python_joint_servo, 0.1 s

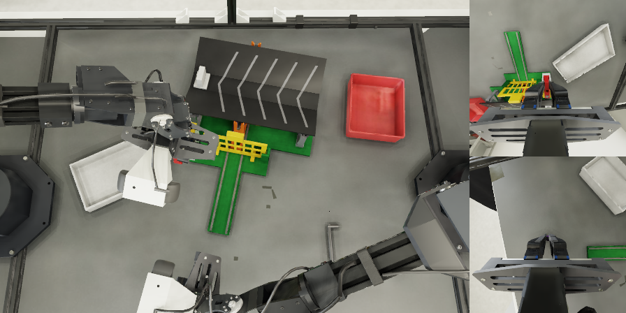R joints 23 39 -12 -31 40 56, -169 108 54, 13 57 -81, 97 -23 0, 6. L joints 10 8 14 0 71 115, 72 103 113, -1 3 -100, 24 97 3, 10. Camera -146 -1 780, 30 0 -95, -1 -100 0
right.servo_j([0.409, 0.673, -0.218, -0.547, 0.703, 0.981])
right.gripper.move(0.006)
left.servo_j([0.175, 0.133, 0.239, 0.005, 1.232, 1.998])
left.gripper.move(0.010)

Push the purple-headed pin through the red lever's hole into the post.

right.servo_j([0.406, 0.676, -0.214, -0.540, 0.703, 0.975])
right.gripper.move(0.000)
left.servo_j([0.176, 0.114, 0.234, 0.001, 1.238, 2.001])
left.gripper.move(0.030)
